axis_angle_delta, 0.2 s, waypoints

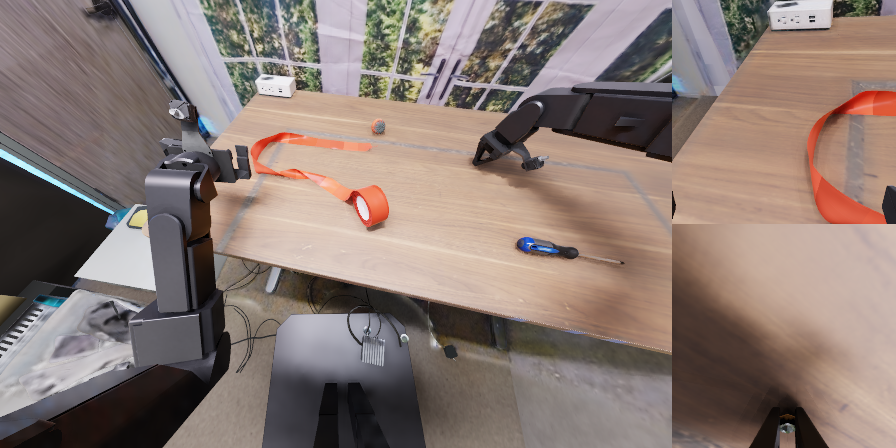R 653 -401 13, 15 8 -99, -50 87 -1, 7. L 578 277 122, 95 6 -30, 2 -99 -14, 99. Base. Camera 217 27 400, 50 -1 -86, -1 -100 0

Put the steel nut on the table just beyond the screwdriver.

right position: -0.3 0.4 2.7; rotation: -0.22 0.69 0.69 1.9; gripper: 0.0
left position: 0.0 -0.1 -0.1; rotation: -0.25 0.97 -0.01 0.9
base: 0.0 0.0 0.0
